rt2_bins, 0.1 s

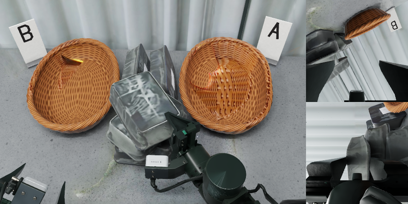R 383 -3 168, 86 51 1, 1 1 -100, 46. L 269 250 131, 97 -15 -19, 22 87 44, 84. Camera -1 1 699, 64 5 -77, 4 -100 -3

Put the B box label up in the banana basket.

0 128 128 131 130 126 128 255 130 126 130 140 126 121 0
